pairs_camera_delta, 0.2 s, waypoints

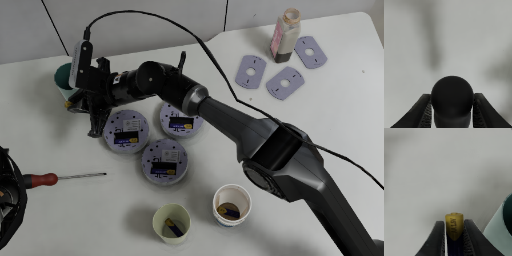R -241 -50 888, -81 17 55, 3 -94 34, 13. L -347 110 842, -12 -12 99, 3 -99 -12, 29. Camera 941, 0 -39 -92

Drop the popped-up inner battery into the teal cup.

R: position x=-20 y=-35 z=-12 rotation rx=+1.2 ry=-6.4 rz=+10.3 grip=-13 | L: position x=+16 y=+45 z=+15 rotation rx=-9.5 ry=+5.6 rz=-9.0 grip=-20
